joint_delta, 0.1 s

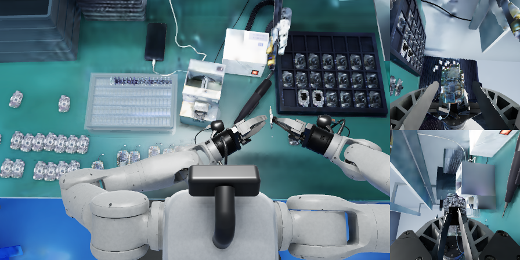R joints -83 7 33 -112 132 18 47, 326 -198 197, 50 85 -14, 0 -17 -99, 15. L joints 67 -54 -11 -109 -127 -12 -20, 323 -154 193, 50 -86 12, 0 14 99, 56. Camera -45 48 1195, 32 0 -95, 1 -100 0

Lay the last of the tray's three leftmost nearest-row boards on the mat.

R521536536499491514405485 L507517502488502501490499
